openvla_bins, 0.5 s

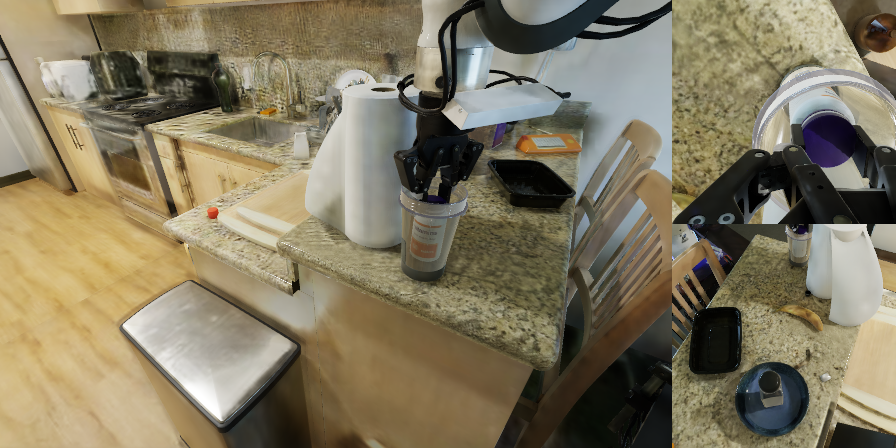R 150 -33 505, 2 84 54, -93 22 -31, 40. Camera 377, -2 -85 -53

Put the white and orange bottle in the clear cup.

128 128 128 128 128 128 157
